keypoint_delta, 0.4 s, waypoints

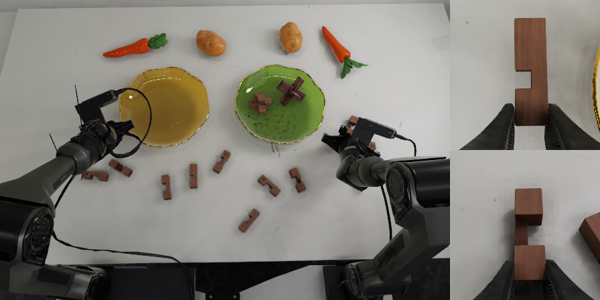R 336 833 367, 26 68 68, 93 2 -37, 17. L -306 788 355, -26 86 44, 88 2 47, 17. Camera 850, 0 93 37, 100 0 0

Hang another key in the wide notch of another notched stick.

R499477499511501492483502503 L534462490545473535567469575
